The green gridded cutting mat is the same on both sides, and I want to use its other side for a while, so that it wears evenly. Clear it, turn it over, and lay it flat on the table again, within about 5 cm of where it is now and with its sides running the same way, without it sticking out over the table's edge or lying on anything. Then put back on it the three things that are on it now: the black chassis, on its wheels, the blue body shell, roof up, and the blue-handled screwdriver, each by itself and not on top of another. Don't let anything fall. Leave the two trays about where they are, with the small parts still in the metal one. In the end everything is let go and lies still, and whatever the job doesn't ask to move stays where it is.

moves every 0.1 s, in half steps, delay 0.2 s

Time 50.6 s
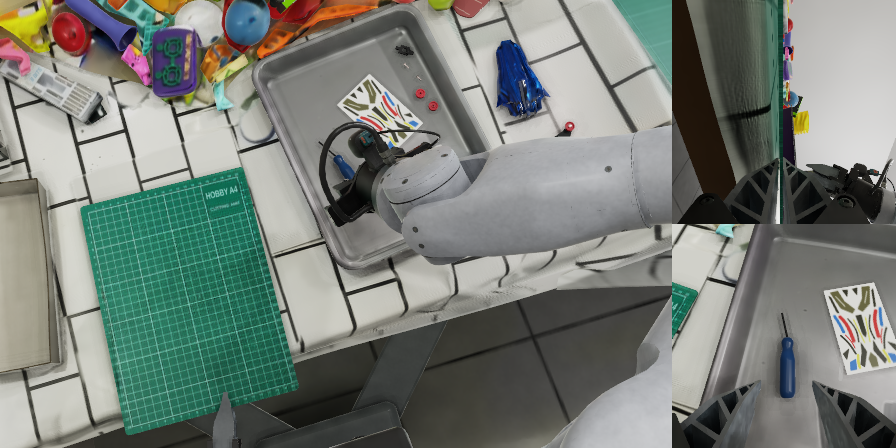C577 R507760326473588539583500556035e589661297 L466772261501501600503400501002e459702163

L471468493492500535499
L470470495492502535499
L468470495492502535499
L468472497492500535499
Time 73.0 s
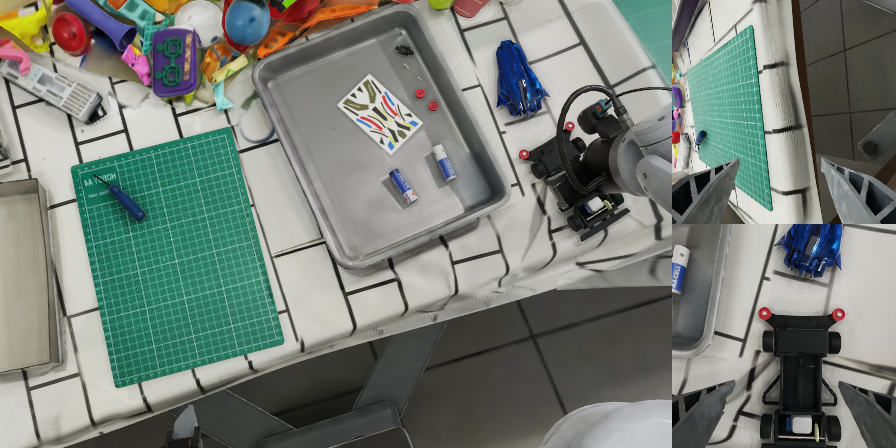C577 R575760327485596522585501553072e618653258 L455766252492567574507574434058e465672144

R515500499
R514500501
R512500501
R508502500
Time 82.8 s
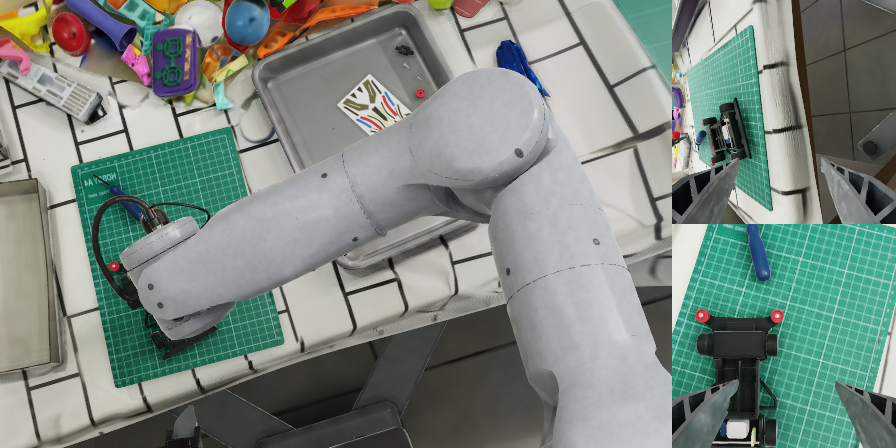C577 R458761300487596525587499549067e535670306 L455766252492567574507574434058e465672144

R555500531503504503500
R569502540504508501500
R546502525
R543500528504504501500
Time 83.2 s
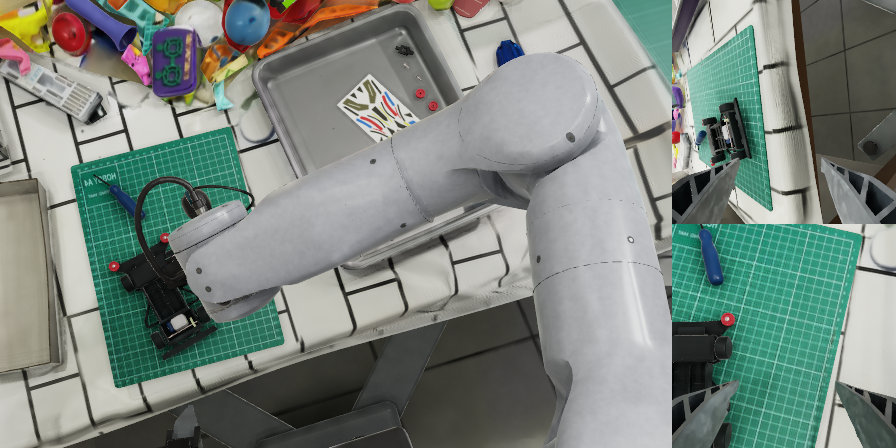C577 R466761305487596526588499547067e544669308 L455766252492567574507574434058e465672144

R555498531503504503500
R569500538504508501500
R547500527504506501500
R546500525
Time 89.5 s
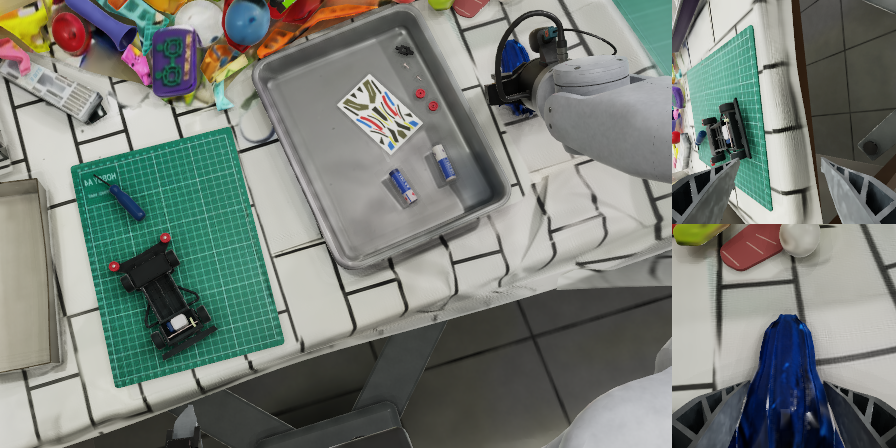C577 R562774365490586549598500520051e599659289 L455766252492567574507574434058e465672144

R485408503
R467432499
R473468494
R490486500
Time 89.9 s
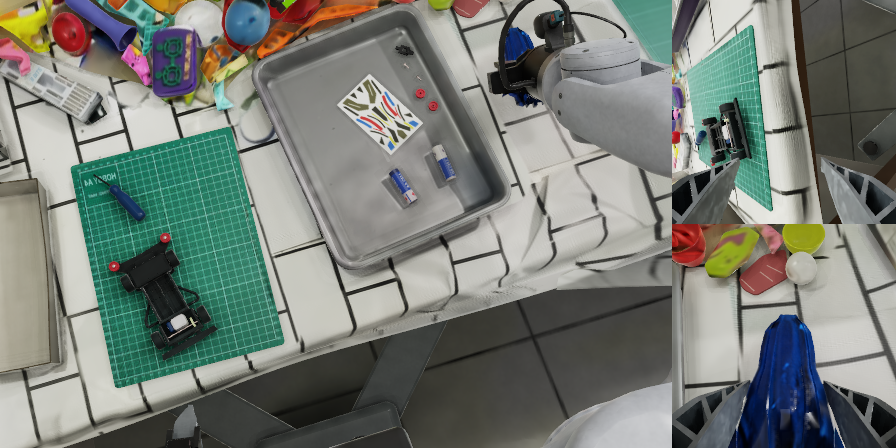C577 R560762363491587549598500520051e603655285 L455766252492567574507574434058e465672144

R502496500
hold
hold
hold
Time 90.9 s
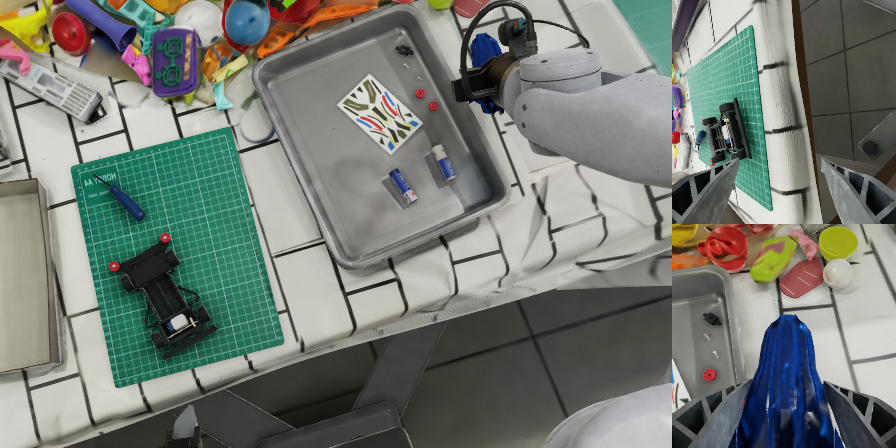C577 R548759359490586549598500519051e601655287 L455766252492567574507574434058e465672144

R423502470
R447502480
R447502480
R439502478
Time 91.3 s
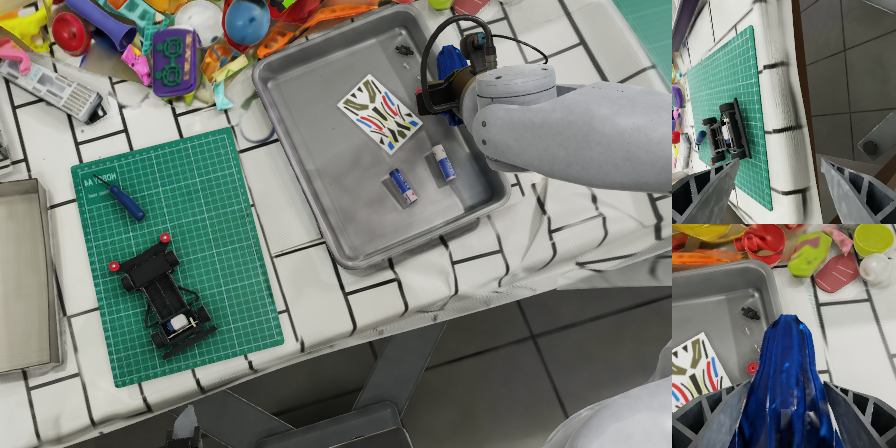C577 R536759355490586549598500520051e596656292 L455766252492567574507574434058e465672144

R423502470
R445502479
R445502479
R438502476
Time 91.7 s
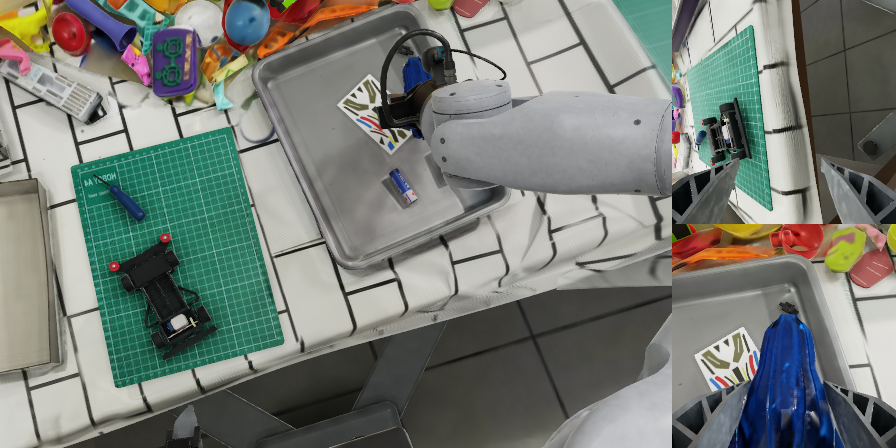C577 R525759351490586549598500520051e590658296 L455766252492567574507574434058e465672144

R423502470
R446502478
R446502478
R438502476
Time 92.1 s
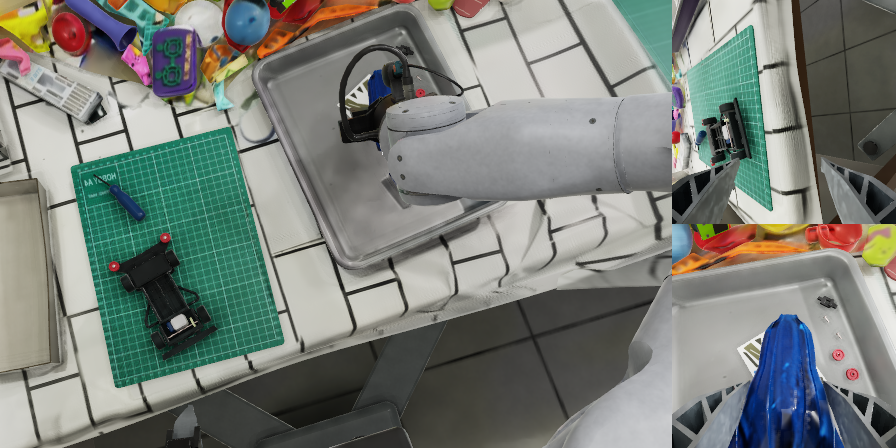C577 R515759347490586549598500519051e584659300 L455766252492567574507574434058e465672144

R424502473
R449502482
R447502480
R439502478
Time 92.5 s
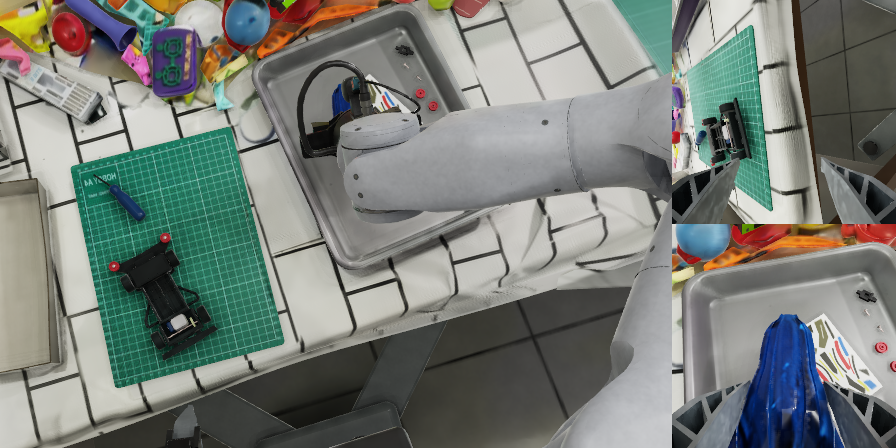C577 R504759343490586549598500520051e576662304 L455766252492567574507574434058e465672144

R425502471
R449502480
R447502480
R439502478
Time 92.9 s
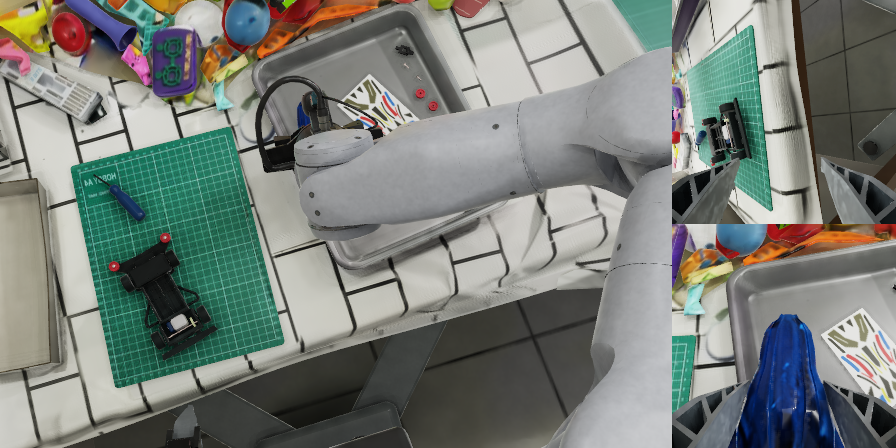C577 R491759338490586549598500520051e565665307 L455766252492567574507574434058e465672144

R425502471
R447502480
R447502480
R439502478
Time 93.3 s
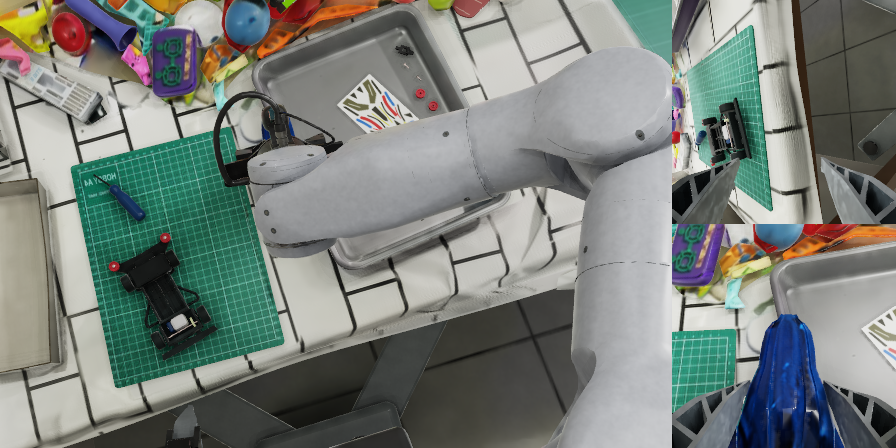C577 R480759334490586549598500520051e555667308 L455766252492567574507574434058e465672144

R425502471
R448502478
R448506478
R439512478
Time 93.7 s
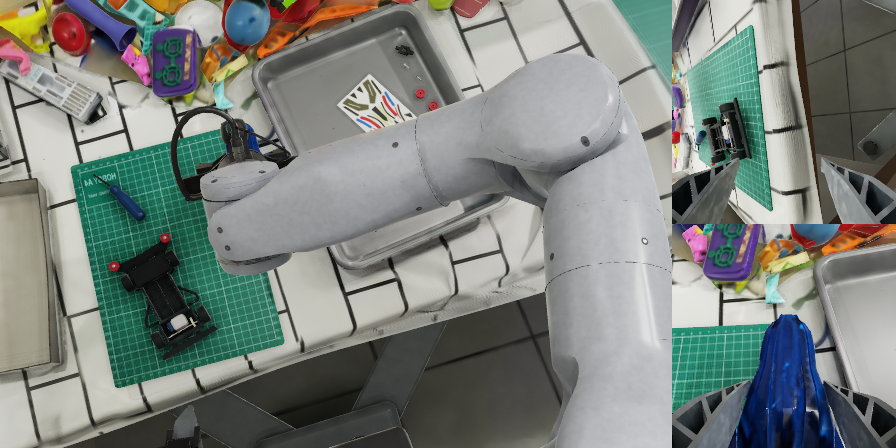C577 R470760330490586549598500520051e546670308 L455766252492567574507574434058e465672144

R438512474
R459536481
R478562489
R488570491
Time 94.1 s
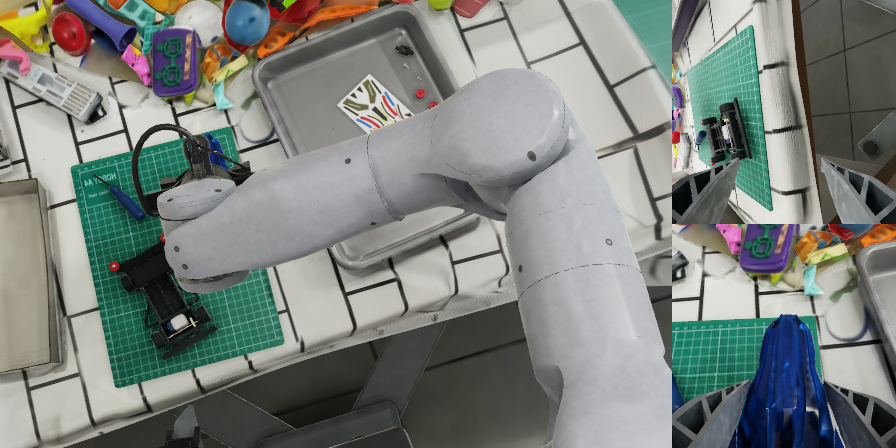C577 R459763327489586549598501520051e536674305 L455766252492567574507574434058e465672144

R494552492
R497534495
R498516498500500498517
R498506500500500500517
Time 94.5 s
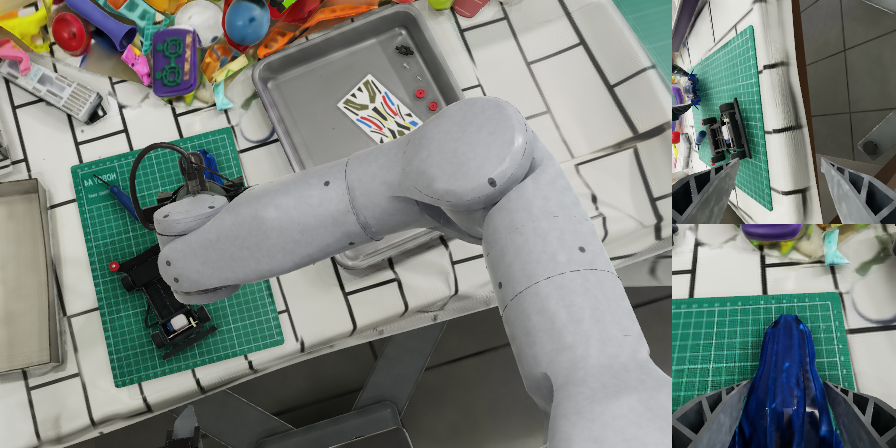C577 R458773326490587549598500520051e532679302 L455766252492567574507574434058e465672144

R498504498500500500513
hold
hold
hold
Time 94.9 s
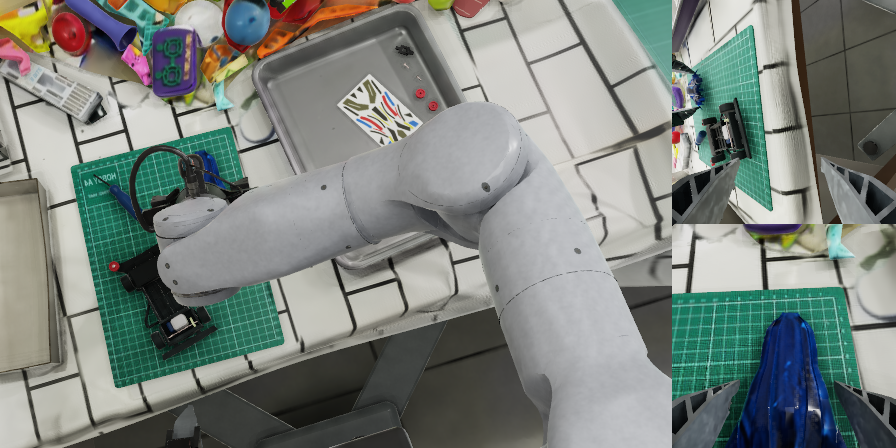C577 R457774326490586549598500520065e532679302 L455766252492567574507574434058e465672144

hold
R500472500
R500446500
R524430503
R552430504
R542458505
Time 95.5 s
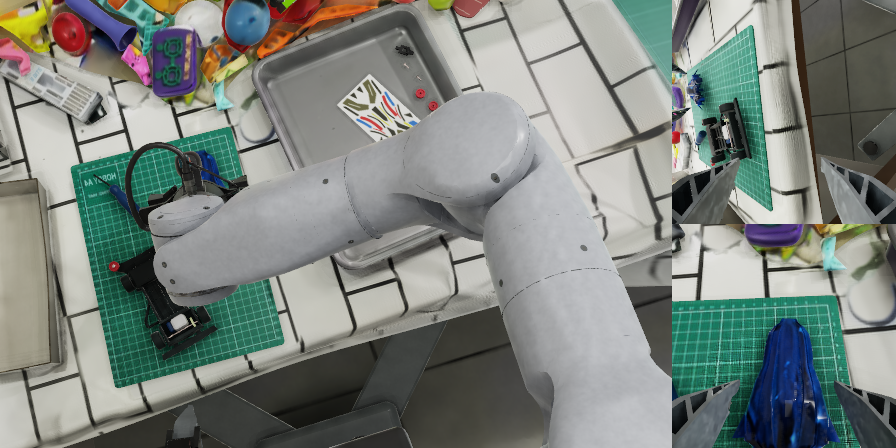C577 R458768325490587549598500520065e533677303 L455766252492567574507574434058e465672144

R515484507
R502496502
hold
hold
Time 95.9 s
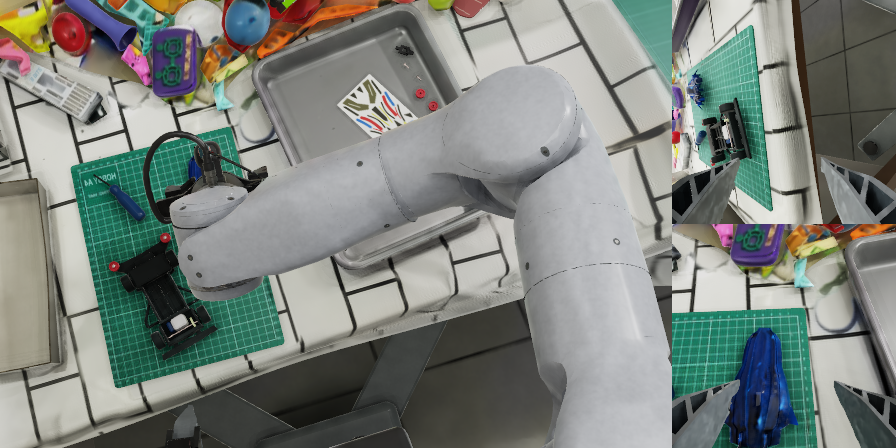C577 R464761325490586549598500520065e541672307 L455766252492567574507574434058e465672144

R526486502
R554474504
R567470511
R567468511
R568468509
R563472510
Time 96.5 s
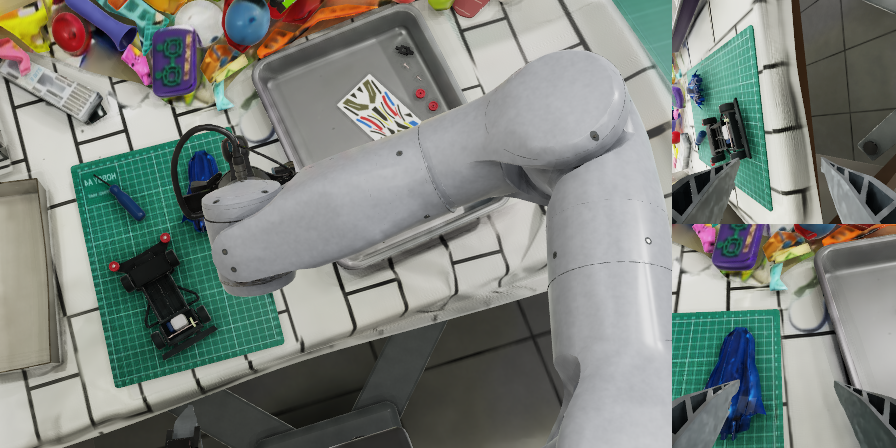C577 R474756325490587549598500520065e550668308 L455766252492567574507574434058e465672144

R541482507
R532484505
R530484503e527474500
R532486505e525474499
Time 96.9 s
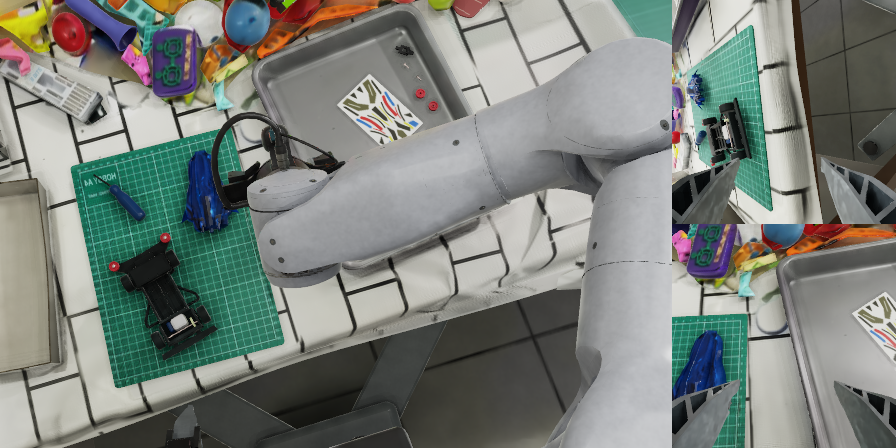C577 R484751326490587549598500520065e561663308 L455766252492567574507574434058e465672144

R525486506
R522490503
R516494502
R514494503
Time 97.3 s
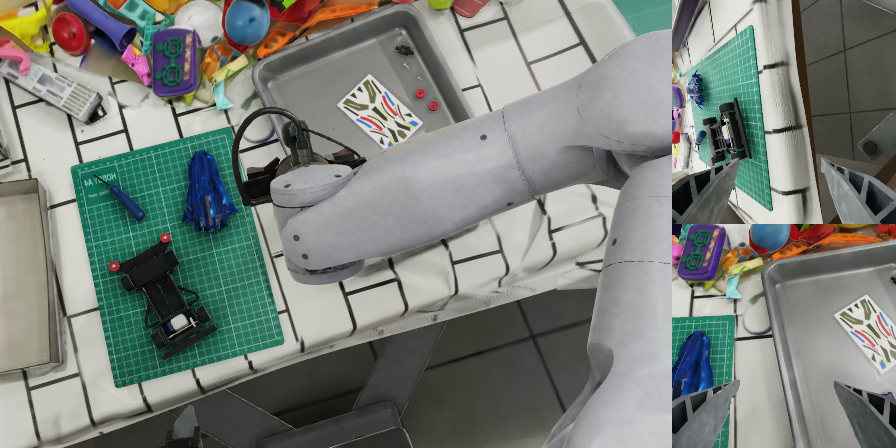C577 R489749327490586549598500520065e565659308 L455766252492567574507574434058e465672144

R510494502
R510494502
R510496500
R510496500
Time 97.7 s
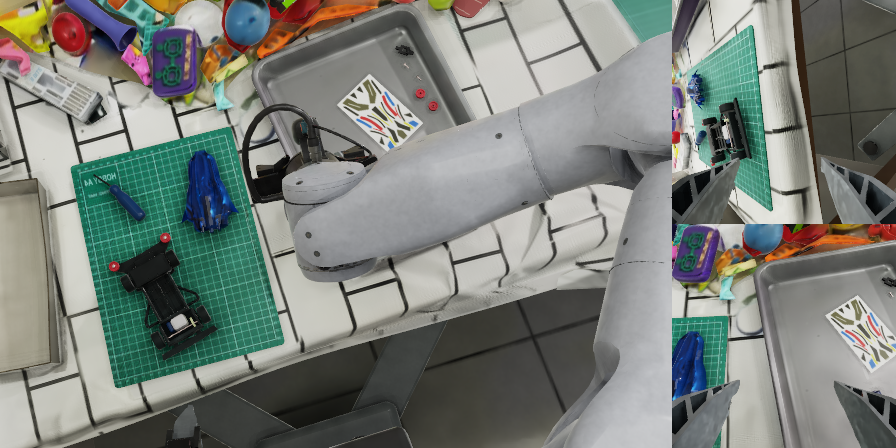C577 R492748327490586549598500520065e568658307 L455766252492567574507574434058e465672144

R508496502
R503498503
hold
hold
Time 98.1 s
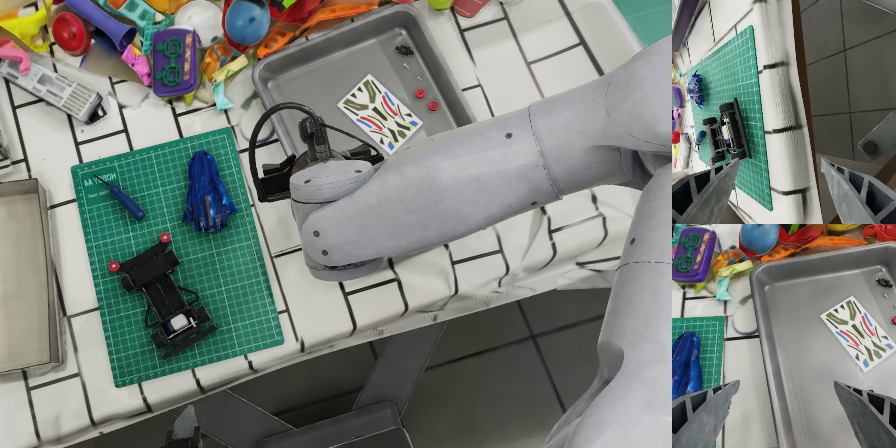C577 R493747327490586549598500520065e570658307 L455766252492567574507574434058e465672144

hold
hold
hold
hold
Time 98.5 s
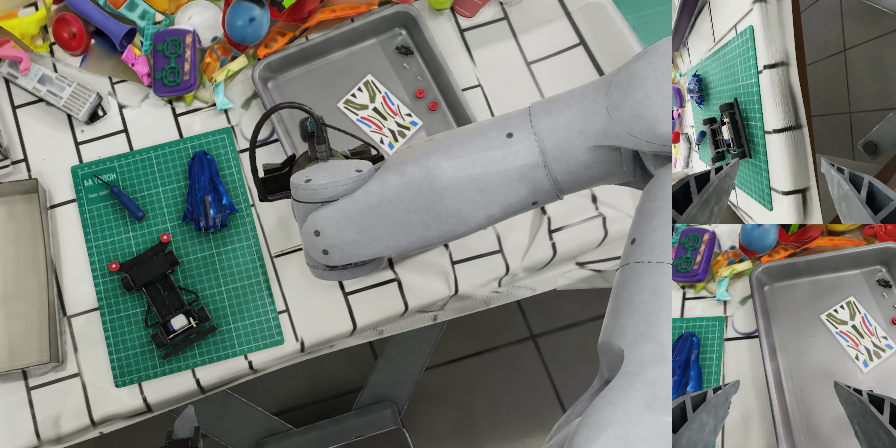C577 R493747327490586549598500520065e570658307 L455766252492567574507574434058e465672144

hold
hold
hold
hold
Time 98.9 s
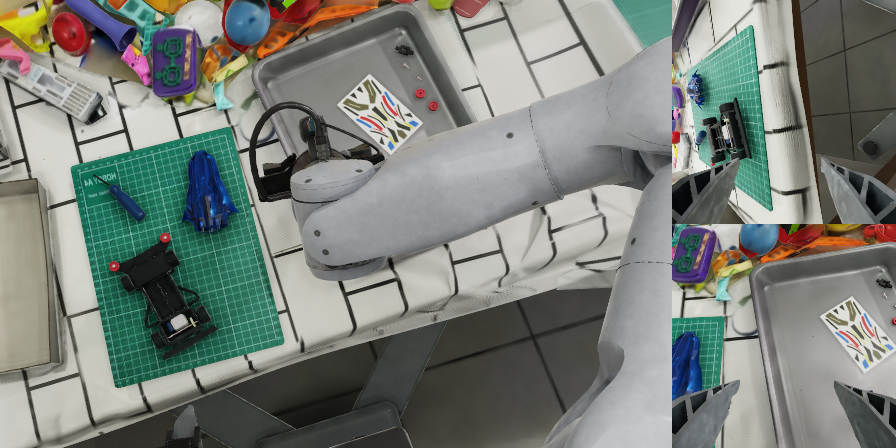C577 R493747327490586549598500520065e570658307 L455766252492567574507574434058e465672144

hold
hold
hold
hold
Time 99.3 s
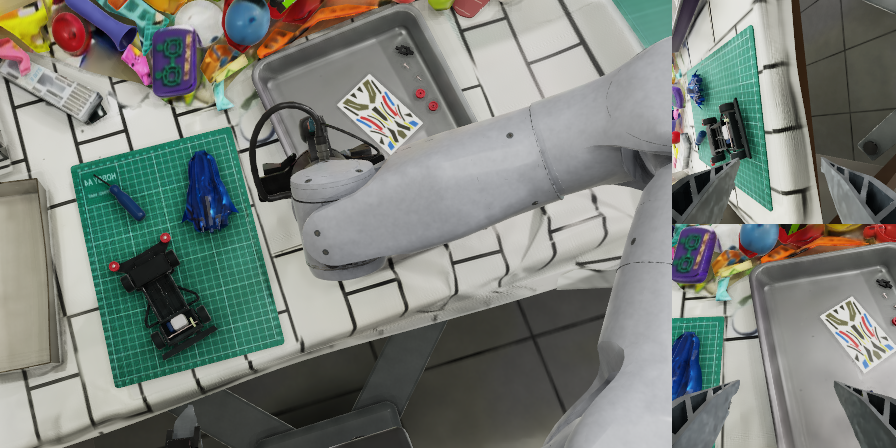C577 R493747327490586549598500520065e570657307 L455766252492567574507574434058e465672144

done
